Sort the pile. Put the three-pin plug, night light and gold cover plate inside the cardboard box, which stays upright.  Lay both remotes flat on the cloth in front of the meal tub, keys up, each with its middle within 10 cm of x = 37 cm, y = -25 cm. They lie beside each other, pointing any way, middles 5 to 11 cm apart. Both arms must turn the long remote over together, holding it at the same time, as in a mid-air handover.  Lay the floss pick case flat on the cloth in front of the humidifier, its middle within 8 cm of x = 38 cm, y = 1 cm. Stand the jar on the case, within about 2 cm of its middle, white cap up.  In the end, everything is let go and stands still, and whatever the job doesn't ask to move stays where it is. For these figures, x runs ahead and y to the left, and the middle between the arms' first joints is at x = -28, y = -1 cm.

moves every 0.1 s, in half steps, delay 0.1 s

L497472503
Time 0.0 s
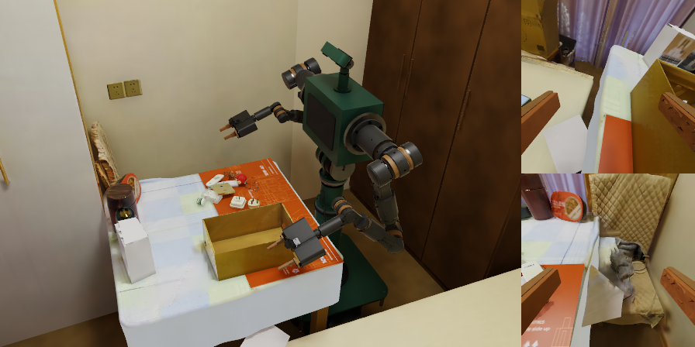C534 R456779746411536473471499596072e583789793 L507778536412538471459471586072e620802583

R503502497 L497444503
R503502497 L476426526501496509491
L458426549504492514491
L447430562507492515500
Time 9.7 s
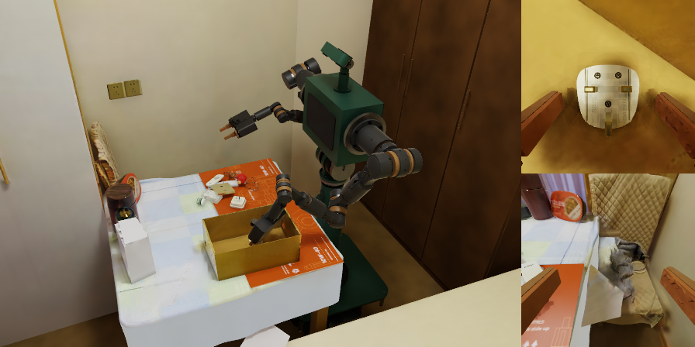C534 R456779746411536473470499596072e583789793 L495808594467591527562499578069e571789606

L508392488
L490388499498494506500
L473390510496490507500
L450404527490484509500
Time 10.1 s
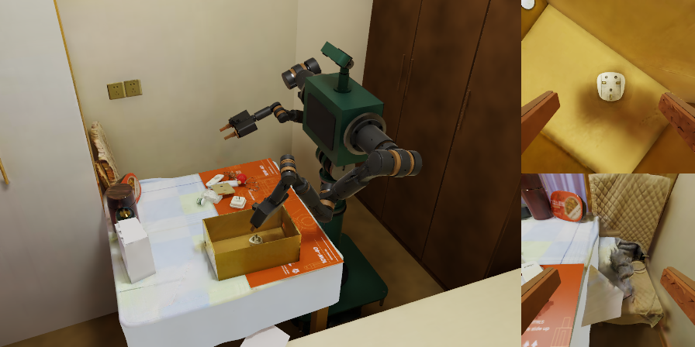C534 R456779746411536473470499596072e583789793 L494784593464590524559502581072e557780607

L430416537485478514500
L428424545485478514500
L425426546485478512500
L428432543485480512500
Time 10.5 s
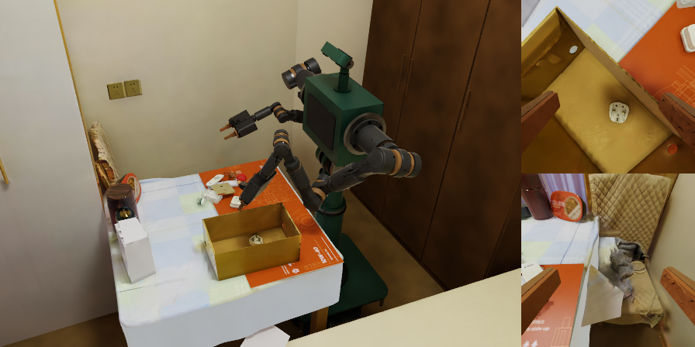C534 R456779746411536473470499596072e583789793 L479767601453588506543516589072e549771612

L433434541485480512500
L464462524492488506500
L491488508e491494495
Le497504490
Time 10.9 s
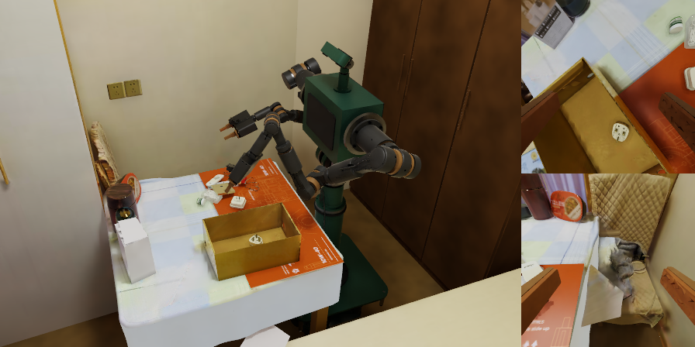C534 R456779746411536473470499596072e583789793 L470758607448586497534524591072e544764616

hold
hold
hold
L498510506e507508498
L492534525503496503500e521526501
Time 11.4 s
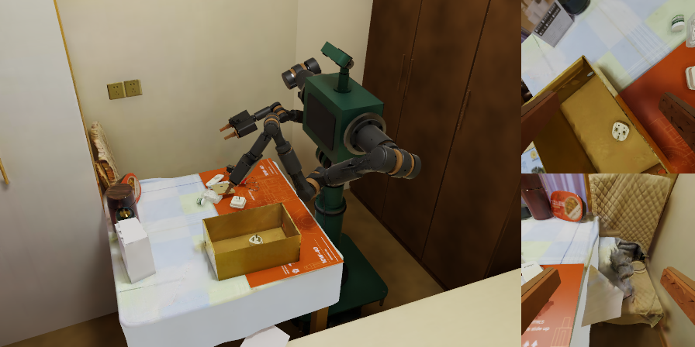C534 R456779746411536473470499596072e583789793 L470758607448586497533524591072e546766615

L486568552507492504500e542548502
L493600582509492503500e562562504
L505620609513494505500e578568508
L524628633518496502500e589566511
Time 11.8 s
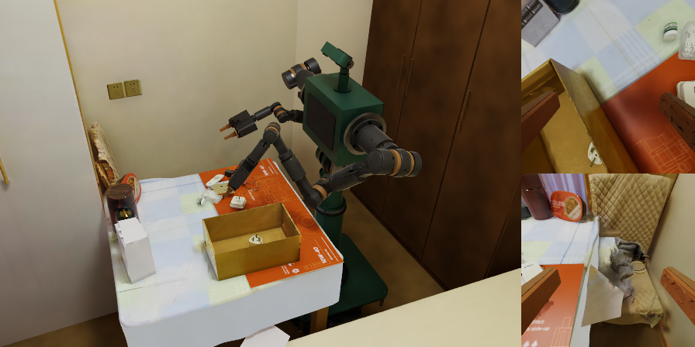C534 R456779746411536473470499596072e583789793 L467776624444583500526518595072e556776616

L544624644522498499500e592558515
L557608638522500499500e587546513
L556584614520502498500e573534510
L541550573514502496500e546520507
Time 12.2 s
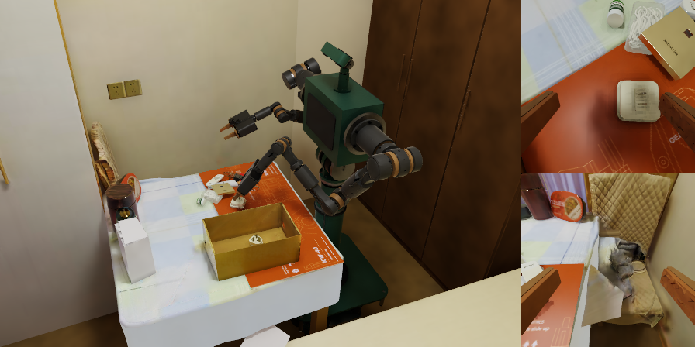C534 R456779746411536473470499596072e583789793 L475796649443582511525504597072e570785618

L518520527e518506504
L504504506
hold
hold
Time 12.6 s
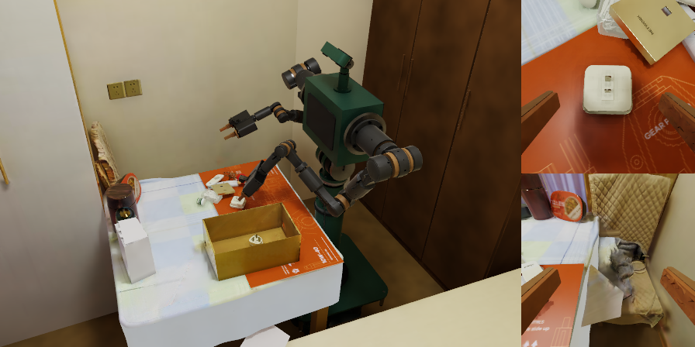C534 R456779746411536473470499596072e583789793 L479801656445582515526500597072e576787618

hold
L496510499
L494520500
L494526500
L494526500e522498522
L494524500503500499500e524494527
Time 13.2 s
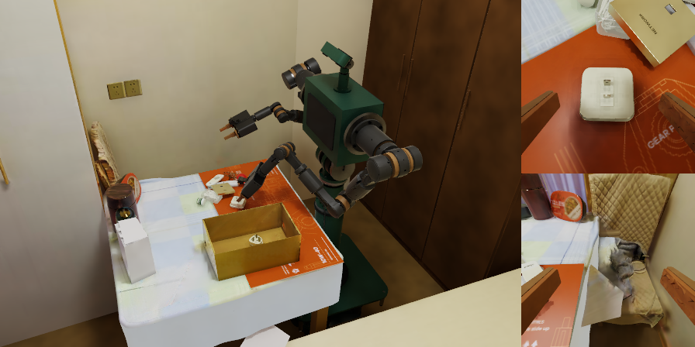C534 R456779746411536473470499596072e583789793 L477805655444582514526501597072e577788618

L496524505
L492524504
L493524502
L493524502e513494517
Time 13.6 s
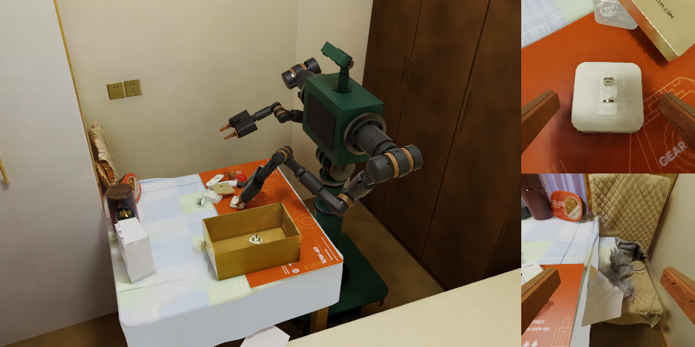C534 R456779746411536473470499596072e583789793 L476809657445582516526498597072e580787621

L490524503e513492523
L497514503501498498471
L500504500500500500471
L500500500500500500479
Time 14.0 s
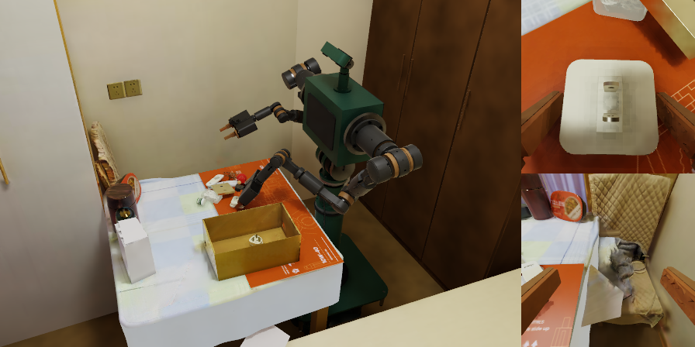C534 R456779746411536473470499596072e583789793 L475813656445582515526499597060e581787623

L502500501500500500484
L499500502500500500484
L500500500500500500484
L501468496
L503442491
L511424468
